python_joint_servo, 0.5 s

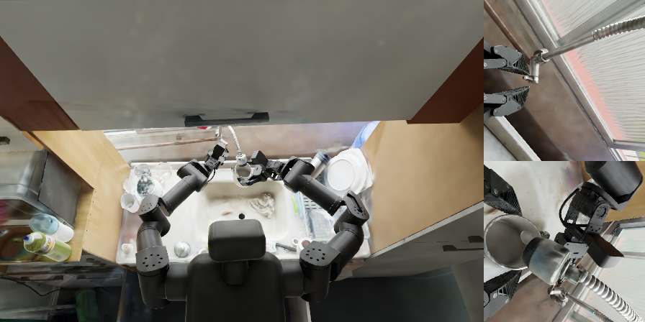R joints -54 -45 63 -100 -49 36 22, 530 -31 313, 33 71 -62, 91 -42 1, 86. L joints -55 21 -68 -63 45 22 13, 709 51 239, 81 -30 -51, -48 -84 -27, 22. Camera -101 -3 1561, 48 -3 -88, -3 -100 1
right.servo_j([-0.948, -0.790, 1.101, -1.740, -0.864, 0.628, 0.377])
right.gripper.move(0.086)
left.servo_j([-0.957, 0.364, -1.183, -1.096, 0.785, 0.392, 0.221])
left.gripper.move(0.022)

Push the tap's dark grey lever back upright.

right.gripper.move(0.044)
left.gripper.move(0.004)
